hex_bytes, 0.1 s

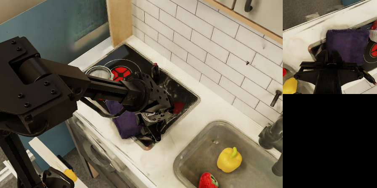R 8 566 316, -12 97 23, -42 -26 87, 9. Camera 595, 0 82 58, 100 0 0

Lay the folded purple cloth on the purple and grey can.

7FC81D7AA7FD7F87EFFFF
